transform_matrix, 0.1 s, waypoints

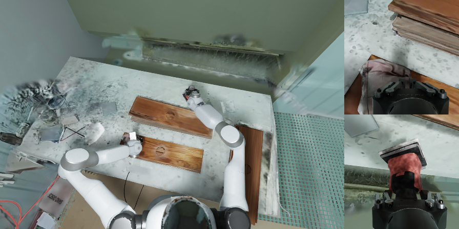R 875 -149 227, 79 -3 -61, 3 100 0, 64. L 540 276 60, 52 8 -85, 14 -99 0, 10. Camera 55 40 1355, 47 -2 -88, -3 -100 1
right matrix: -0.608 0.033 0.793 0.875 0.021 0.999 -0.026 -0.149 -0.794 0.001 -0.608 0.227; gripper: 0.064
left matrix: 0.840 0.144 0.523 0.540 0.121 -0.990 0.078 0.276 0.529 -0.002 -0.848 0.060; gripper: 0.010

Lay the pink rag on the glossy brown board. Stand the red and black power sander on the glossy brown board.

right matrix: -0.605 0.027 0.795 0.876 0.018 1.000 -0.020 -0.152 -0.796 0.003 -0.606 0.203; gripper: 0.023
left matrix: 0.839 0.144 0.525 0.538 0.122 -0.990 0.077 0.271 0.530 0.000 -0.848 0.055; gripper: 0.000
